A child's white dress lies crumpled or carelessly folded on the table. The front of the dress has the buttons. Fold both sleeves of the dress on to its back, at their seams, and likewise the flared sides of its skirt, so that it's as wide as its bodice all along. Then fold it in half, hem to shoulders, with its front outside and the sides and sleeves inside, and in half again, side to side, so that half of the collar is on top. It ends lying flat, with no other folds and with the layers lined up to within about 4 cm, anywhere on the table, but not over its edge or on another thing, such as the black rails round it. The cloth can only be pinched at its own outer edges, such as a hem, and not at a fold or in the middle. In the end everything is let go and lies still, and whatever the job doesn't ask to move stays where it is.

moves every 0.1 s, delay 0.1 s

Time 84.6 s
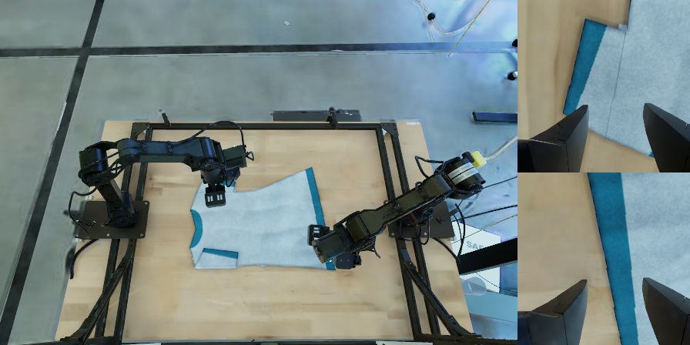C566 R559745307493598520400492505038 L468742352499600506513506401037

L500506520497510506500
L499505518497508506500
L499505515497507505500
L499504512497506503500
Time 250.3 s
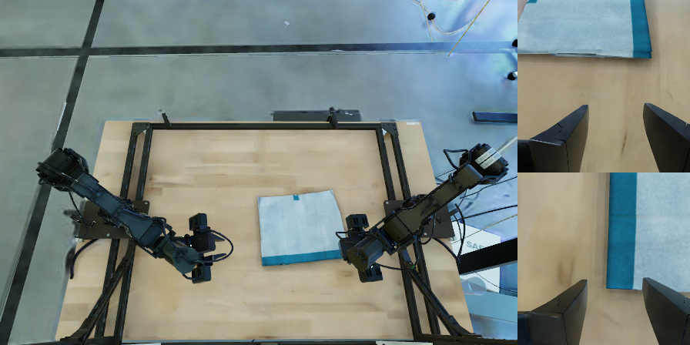C566 R572745295476597499489499599038 L477738298574567511512503401037

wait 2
R499499500500501499500
R494497500499504499500
R485493500498508499500
R478490500498512497500
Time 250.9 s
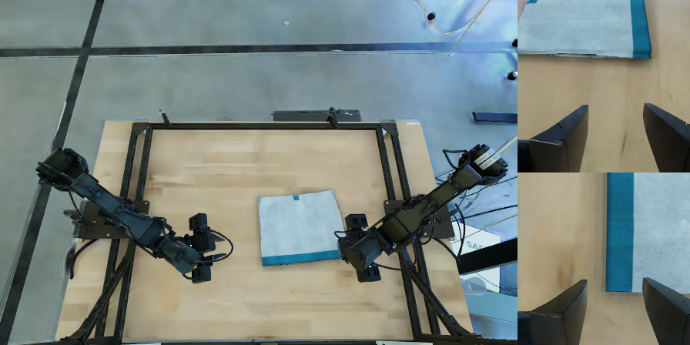C566 R570744296477597499493499600038 L477738298574566511512503401037

R471488501498515496500
R465487503497518496500
R459488506496520496500
R455489510495523496500
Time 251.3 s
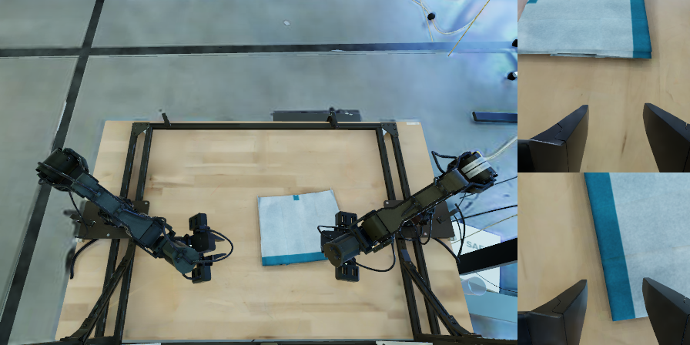C566 R557739296481598501515502599038 L477738298574567511512503401037

R452491515495525495500
R450493520495526495500
R450496525495526495500
R450500530495527495500
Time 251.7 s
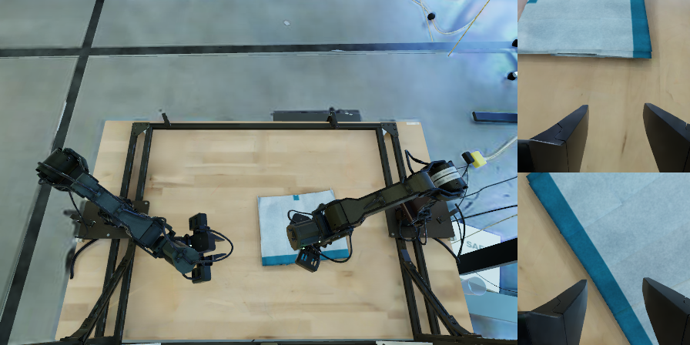C566 R538736303488599500548506587038 L477738298574567511512503401037

R453503535495527495500
R457507538495526495500
R462509540495526496500
R467511541495524496500
